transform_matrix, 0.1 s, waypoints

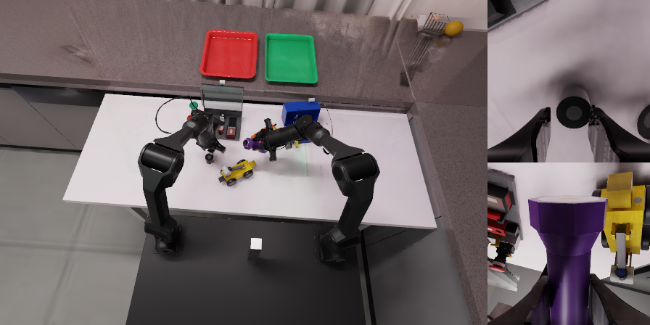R 339 0 137, 4 75 -66, -96 -16 -23, 30. L 343 184 75, 7 0 -100, -47 -88 -3, 30. Camera -179 37 995, 46 0 -89, 5 -100 2
right matrix: 0.278 -0.960 0.037 0.339 -0.645 -0.158 0.747 0.000 -0.712 -0.231 -0.663 0.137; gripper: 0.030
left matrix: 0.880 -0.471 0.067 0.343 -0.472 -0.882 -0.002 0.184 0.060 -0.030 -0.998 0.075; gripper: 0.030

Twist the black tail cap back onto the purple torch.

right matrix: 0.276 -0.960 0.040 0.339 -0.645 -0.154 0.748 0.000 -0.712 -0.233 -0.662 0.136; gripper: 0.000
left matrix: 0.886 -0.464 0.006 0.333 -0.464 -0.886 0.001 0.186 0.005 -0.003 -1.000 0.068
